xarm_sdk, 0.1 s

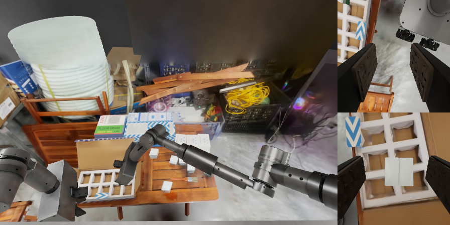R 430 221 119, 4 49 -87, 100 -8 0, 61. L 255 287 252, 2 -6 -100, -94 -34 1, 34. Base. Camera 81 1 829, 73 0 -68, 0 -100 0
right.set_servo_cartesian([430.3, 221.4, 119.5, -180.0, -29.3, 85.4])
right.set_gripper_position(670)
left.set_servo_cartesian([255.4, 287.5, 251.6, 179.7, -3.8, -70.1])
left.set_gripper_position(370)
base.move(0.0, 0.0, 0.0)

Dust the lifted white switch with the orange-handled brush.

right.set_servo_cartesian([428.9, 219.4, 131.2, -179.8, -29.5, 85.4])
right.set_gripper_position(671)
left.set_servo_cartesian([255.4, 287.5, 251.6, 179.6, -4.0, -70.0])
left.set_gripper_position(366)
